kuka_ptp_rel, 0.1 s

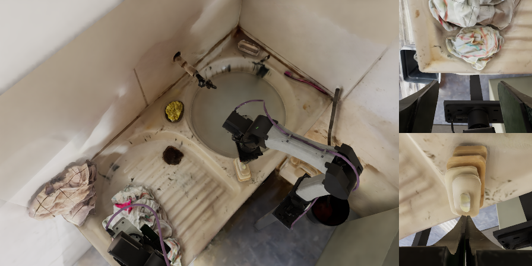R joints 8 82 63 -65 2 42, 231 -179 114, 11 -1 -99, -56 -82 -5, 0. L joints 9 72 77 -71 3 9, 241 262 215, 40 1 -92, 0 -100 -1, 66. Camera 122 173 1214, 25 -27 -93, -73 -68 0

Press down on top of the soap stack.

R: PTP_REL {A1 -0.01, A2 0.96, A3 0.09, A4 0.07, A5 -0.05, A6 0.04}
L: GRIP(65.9)
